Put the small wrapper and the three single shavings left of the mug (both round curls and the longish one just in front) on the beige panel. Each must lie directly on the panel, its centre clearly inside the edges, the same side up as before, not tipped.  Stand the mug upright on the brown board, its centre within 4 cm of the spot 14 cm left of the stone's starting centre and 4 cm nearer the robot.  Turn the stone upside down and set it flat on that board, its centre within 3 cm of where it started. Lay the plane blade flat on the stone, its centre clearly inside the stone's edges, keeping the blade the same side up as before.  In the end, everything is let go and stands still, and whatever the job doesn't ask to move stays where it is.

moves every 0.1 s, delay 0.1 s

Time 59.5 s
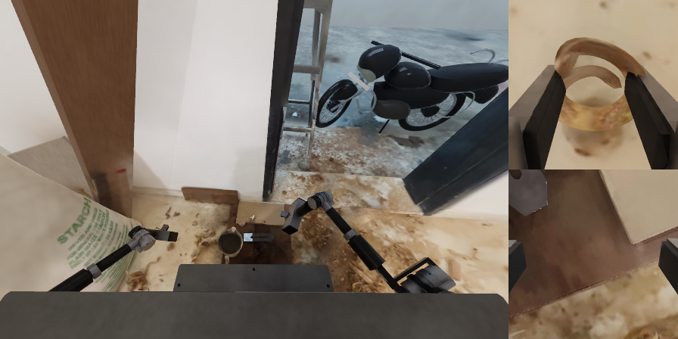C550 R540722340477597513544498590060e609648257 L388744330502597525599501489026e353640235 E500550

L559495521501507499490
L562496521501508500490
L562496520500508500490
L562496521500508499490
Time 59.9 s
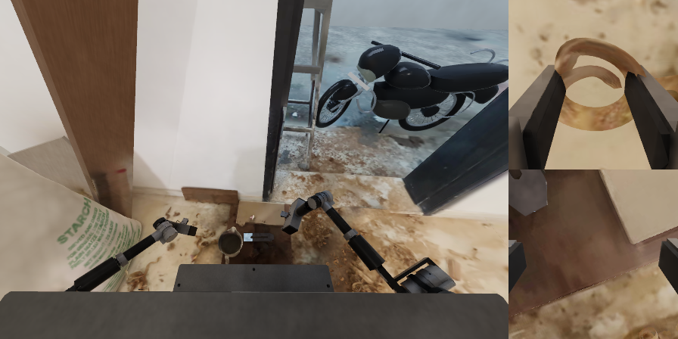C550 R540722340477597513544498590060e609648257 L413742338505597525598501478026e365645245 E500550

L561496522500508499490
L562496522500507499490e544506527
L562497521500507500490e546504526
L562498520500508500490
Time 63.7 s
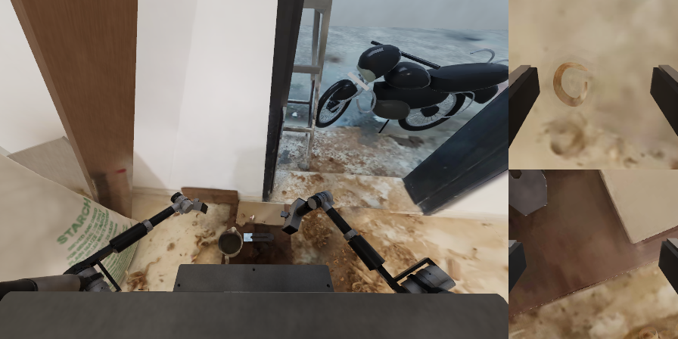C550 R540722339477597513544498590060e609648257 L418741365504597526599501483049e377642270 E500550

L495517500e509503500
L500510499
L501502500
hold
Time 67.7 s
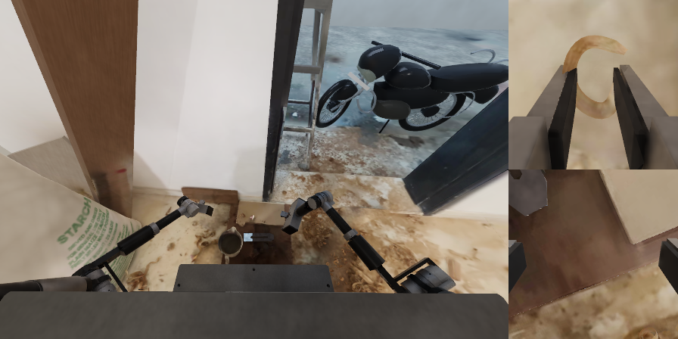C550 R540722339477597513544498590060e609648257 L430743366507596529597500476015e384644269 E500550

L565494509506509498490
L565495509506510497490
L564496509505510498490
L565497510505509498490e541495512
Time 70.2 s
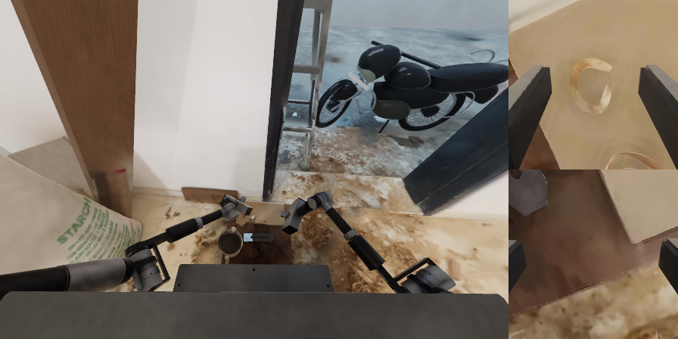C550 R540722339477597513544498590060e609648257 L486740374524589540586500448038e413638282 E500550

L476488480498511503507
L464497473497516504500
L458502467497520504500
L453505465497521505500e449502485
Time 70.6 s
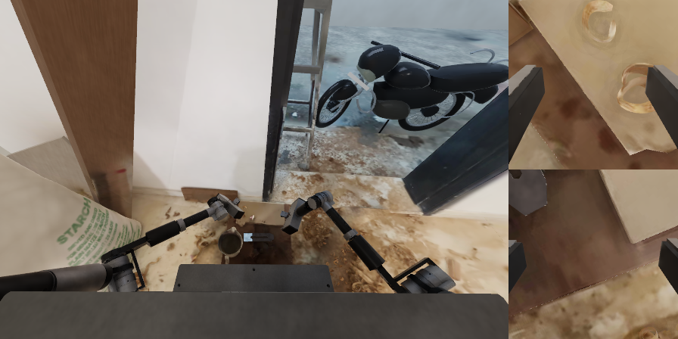C550 R540722339477597513544498590060e609648257 L475735364528591532573502432045e395641278 E500550

L451505464497522505500e454501483
L453506463496521505500
L451507464497521506500
L453506466497521505500
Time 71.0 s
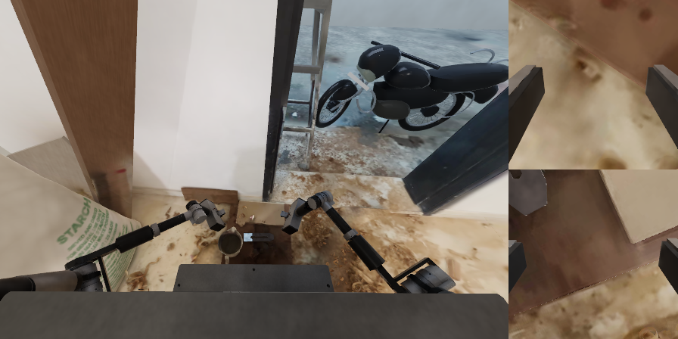C550 R540722339477597513544498590060e609648257 L454737348529594518546503411045e375640273 E500550

L455507467497520505500e471496484
L467513476498514504500e488504481
L479518484498508502500
L490518492499504501500
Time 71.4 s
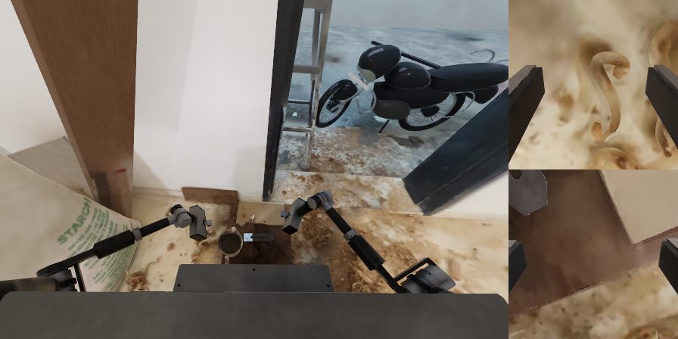C550 R540722340477597513544498590060e609648257 L438742336525597506521501402045e364638269 E500550

L497516498
L498509499e509507493
L500502499e506506494
hold
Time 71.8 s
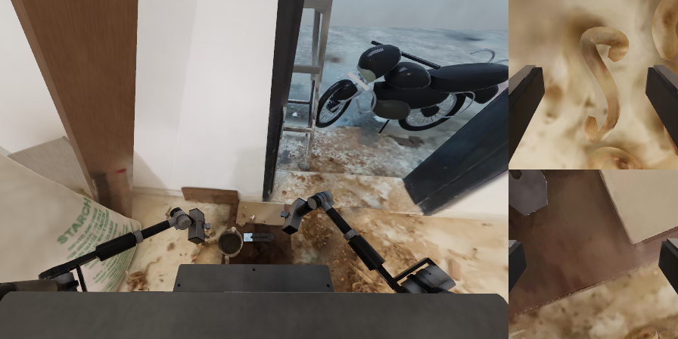C550 R540722340477597513544498590060e609648257 L436747335525597506519501402045e365639268 E500550

hold
hold
L498504500499500500493
L496507501499500500493
L495507502
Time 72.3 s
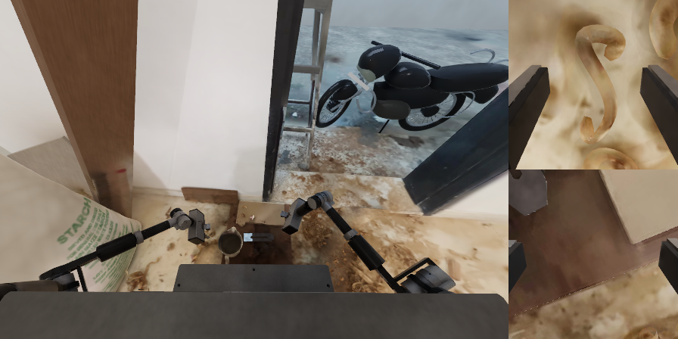C550 R540722340477597513544498590060e609648257 L435748334525597505519500402039e365639267 E500550

L495507501
L496508500e506504496
L498509501e508505496
L500506504
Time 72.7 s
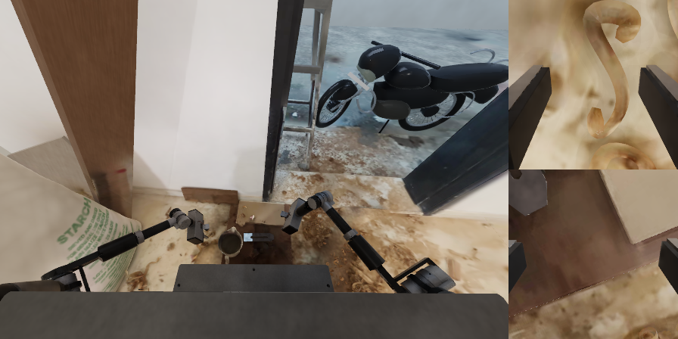C550 R540722340477597513544498590060e609648257 L433751335525597504519500402038e367640267 E500550

L499503507
L498502508
L499501509
L500501506
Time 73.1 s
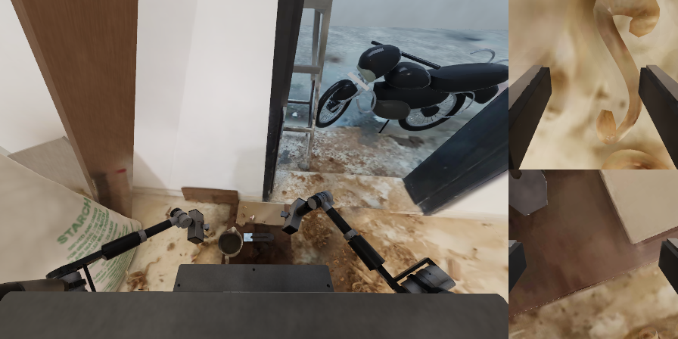C550 R540722340477597513544498590060e609648257 L433753337524597504519499402038e369640268 E500550

L499500506
L498501507
L500502502
L502502495
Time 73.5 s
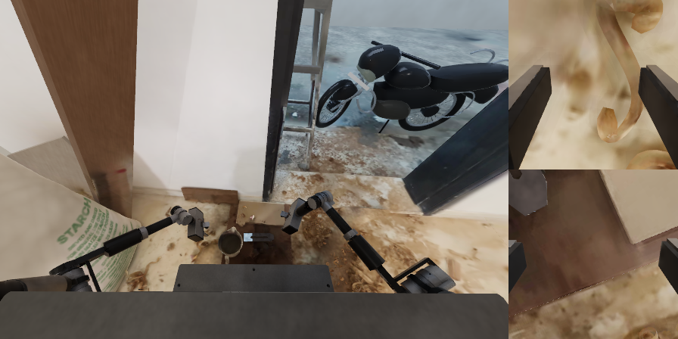C550 R540722340477597513544498590060e609648257 L432753339524597504519499402038e370640270 E500550

L501503494
L501504494
L501504497
L500505499
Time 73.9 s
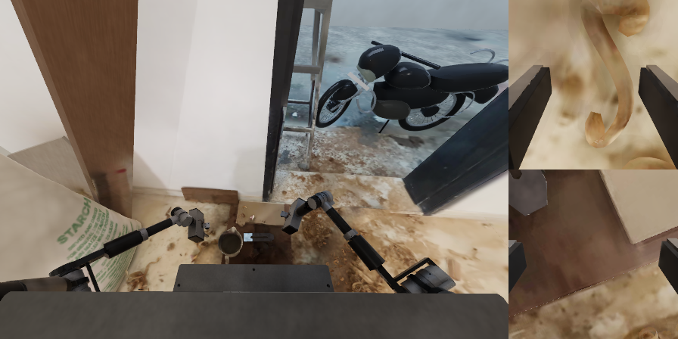C550 R540722340477597513544498590060e609648257 L433754338525597505519500402038e370640269 E500550

L500503500
hold
L500500500500501500462
L500500500500501500462
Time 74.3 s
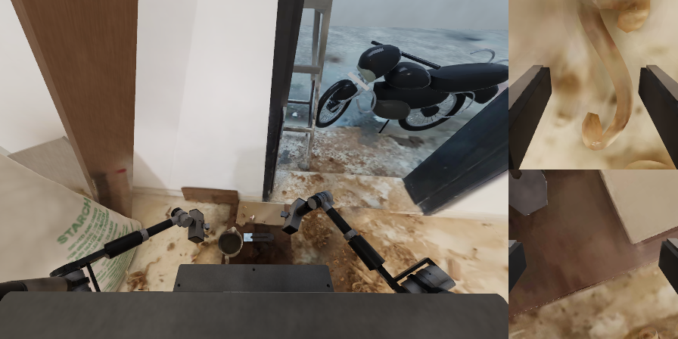C550 R540722340477597513544498590060e609648257 L433755338524597504519500402027e370640269 E500550

L500501500500500500486
L500501500500500500486
L499500500500500500486
L500500500
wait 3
L499492500
L500484500
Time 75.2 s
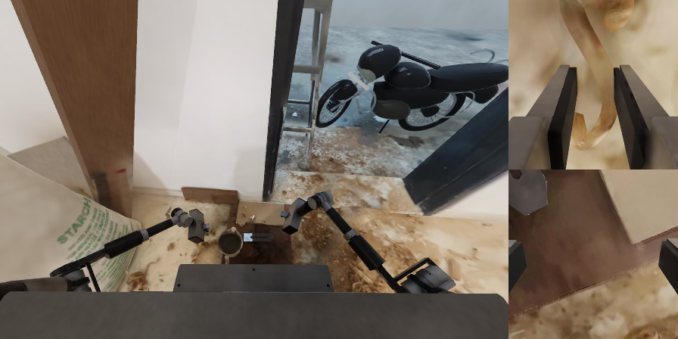C550 R540722340477597513544498590060e609648257 L433754338525597504519500402015e370640269 E500550

L507479502501498500490
L513476504501496499490
L528481508501492498490
L540486513502488497490
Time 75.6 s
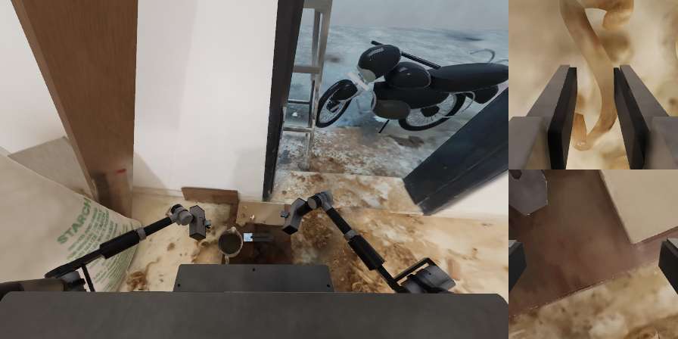C550 R540722340477597513544498590060e609648257 L438745340525596507524501403015e369640268 E500550

L553490515503485496490
L559493517503483496490
L563494517503483495490
L564495517503483495490
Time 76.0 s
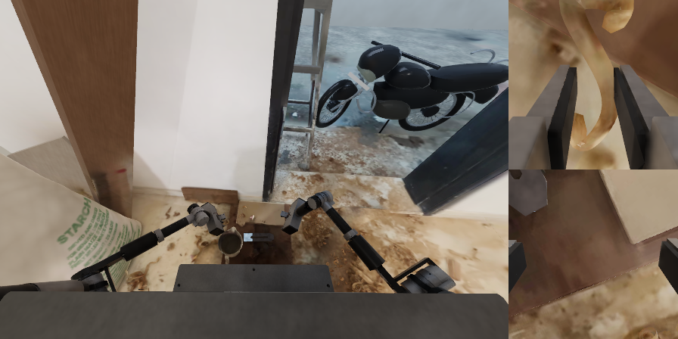C550 R540722339477597513544498590060e609648257 L460741346527595517547503412015e385645267 E500550

L563496516502483495490
L563496517503482496490
L562496517503483496490
L562497516502484495490
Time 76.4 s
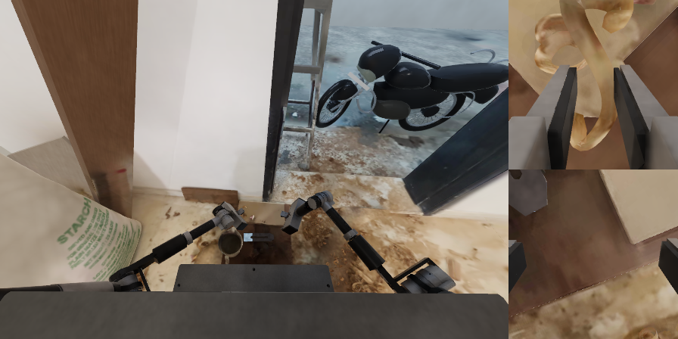C550 R540722339477597513544498590060e609648257 L486740354526592529569503428015e409646267 E500550

L554500513502485496490
L546501512502488497490
L536504509501491497490e528481523
L526507507501493498490e520480525
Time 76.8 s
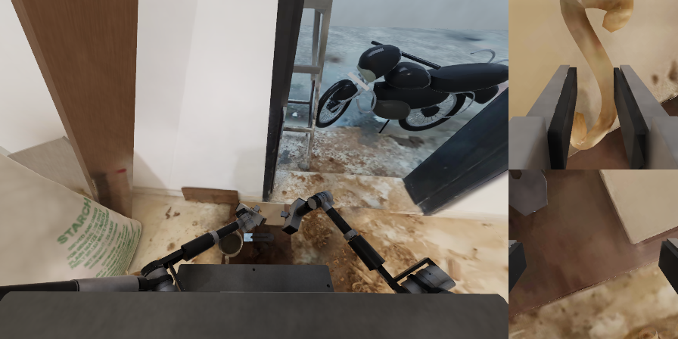C550 R540722339477596513544498590060e609648257 L507740359525589538583500445015e431640271 E500550

L512510506
L504514501
L503513502
L501512501
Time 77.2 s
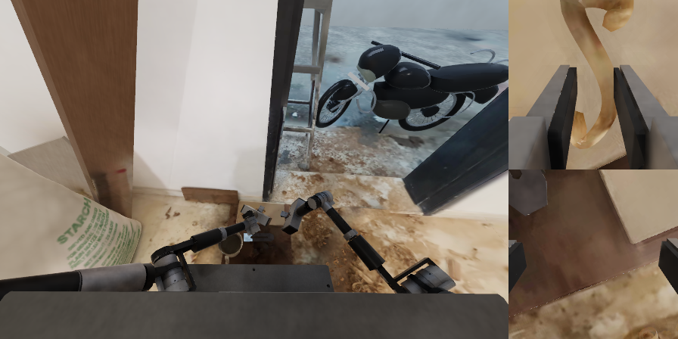C550 R540722339477596513544498590060e609648257 L512746361523589540586500449015e437634278 E500550

L499507501500500501524
L499501502501500501524
L500500501501500500513
hold
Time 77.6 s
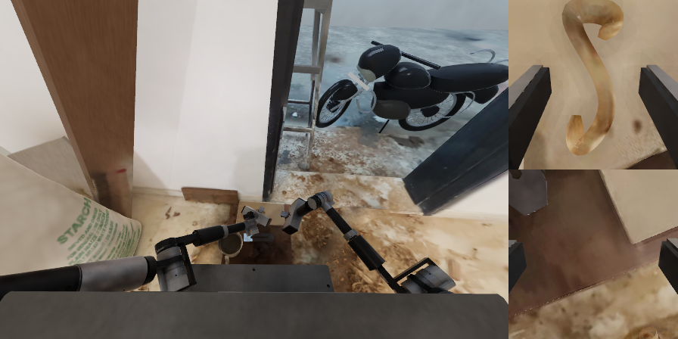C550 R540722339477596513544498590060e609648257 L512748361523589540586501449039e439630282 E500550

hold
hold
L499492500
L499485499
L497476497
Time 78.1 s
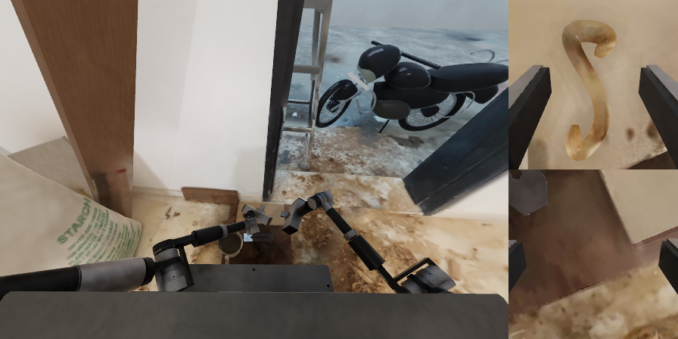C550 R540722339477596513544498590060e609648257 L513744362524588541586500449039e436632281 E500550

L492470497
L487467498500501500540
L483468496500501500540
L476467495500500500517e470516483
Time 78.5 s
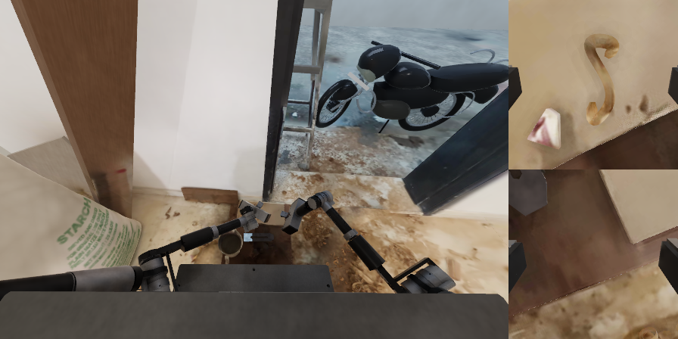C550 R540722339477596513544498590060e609648257 L508729361524588540586501448079e422640276 E500550

L472467495e470515482
L471468494
L469468496
L478478497
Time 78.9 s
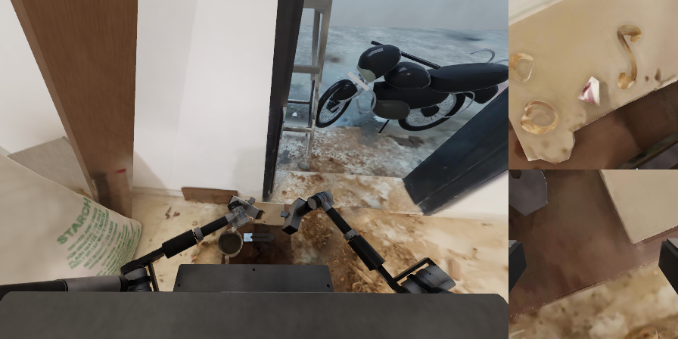C550 R540722339477597513544498590060e609648257 L497716358524589540586501448081e412644271 E500550

L487487498
L494494499e498503493
Le502503494
hold
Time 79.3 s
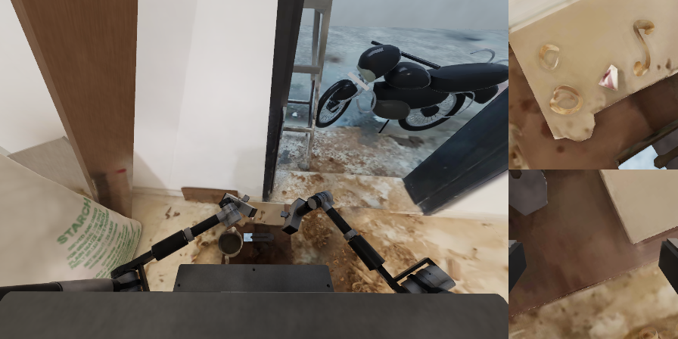C550 R540722339477597513544498590060e609648257 L492711358524588540586501448082e406646269 E500550

hold
hold
hold
hold
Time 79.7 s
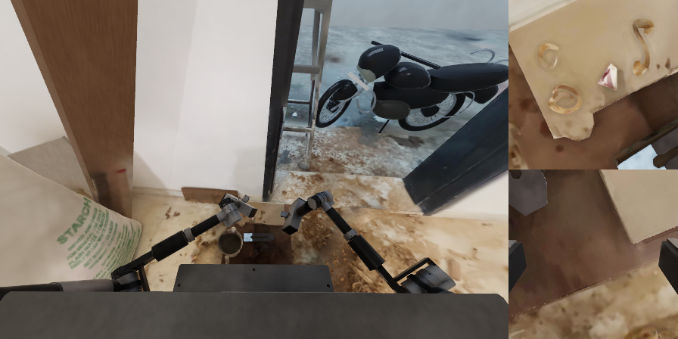C550 R540722339477597513544498590060e609648257 L492711358524589540586501448082e407646269 E500550

hold
hold
hold
hold
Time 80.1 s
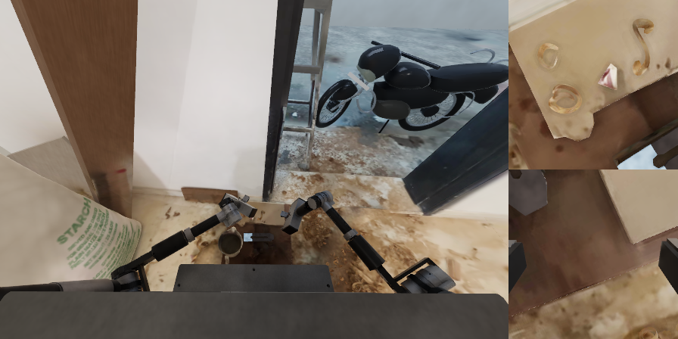C550 R540722339477597513544498590060e609648257 L492711358524589540586501448082e407646269 E500550

hold
hold
hold
hold
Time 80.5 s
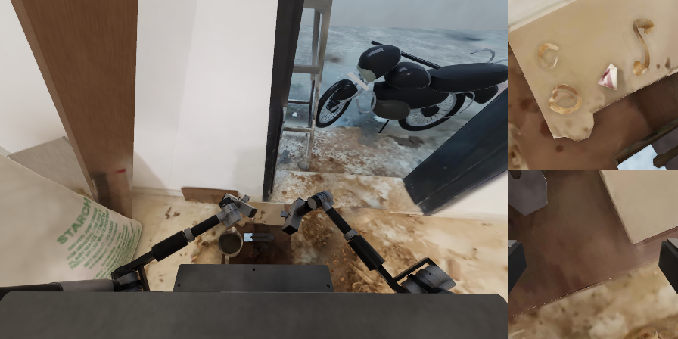C550 R540722339477597513544498590060e609648257 L492711358524589540586501448082e407646269 E500550

done
